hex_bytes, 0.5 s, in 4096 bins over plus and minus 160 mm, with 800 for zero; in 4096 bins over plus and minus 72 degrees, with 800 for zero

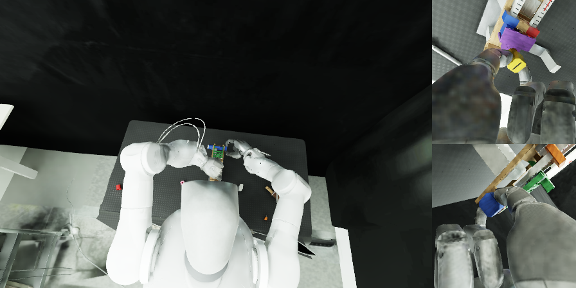R 86 1131 501, -70 71 11, -17 -2 -98, 23, tips -41 -81 195, -39 -111 195, -21 -77 97, -3 -80 91, 17 -87 79. L 20 1090 335, 18 97 19, 91 -9 -40, 16, tips -41 88 191, -40 111 192, -20 80 100, 0 82 92, 19 85 84. Camera 1242, 2 90 43, 100 -2 0

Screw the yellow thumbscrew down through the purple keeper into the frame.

800800800800800800FFF8008008008008008008008008008008008008008008008068027FC7C87F08F5FFF800800800800800800800800800800800800800800800
